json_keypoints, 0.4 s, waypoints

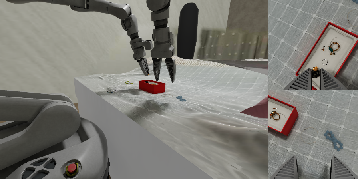R 609 -202 114, 27 10 -96, 35 -94 0, 73. L 691 41 111, 34 -10 -94, -85 -47 -25, 17. Camera 119 -655 221, 54 81 -24, 83 -56 0
{"right": {"points": [575.6, -213.6, 229.0, 592.3, -158.3, 114.1, 624.9, -245.3, 114.5]}, "left": {"points": [650.0, 53.4, 223.4, 675.1, 32.3, 106.5, 706.1, 49.5, 115.8]}}

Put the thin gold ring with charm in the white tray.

{"right": {"points": [575.7, -213.6, 229.1, 592.3, -158.0, 114.2, 625.1, -245.2, 114.5]}, "left": {"points": [662.0, 36.8, 174.2, 696.7, 15.3, 60.2, 723.5, 30.3, 70.1]}}
